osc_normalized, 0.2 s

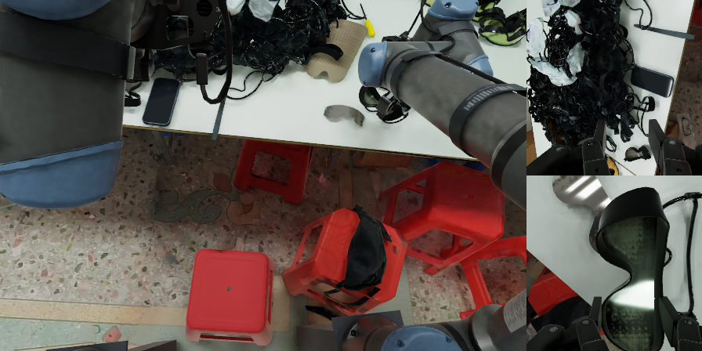R 575 -450 98, -1 -1 -100, 58 -81 0, 51. L 483 89 441, 65 6 -76, -76 5 -64, 39. Camera 98 -20 776, 41 -10 -91, -10 -99 6

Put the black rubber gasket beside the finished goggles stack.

[0.010, -0.013, -0.017, -0.002, -0.001, 0.004, 0.75, 0.000, 0.000, 0.000, 0.000, 0.000, 0.000, 0.10]
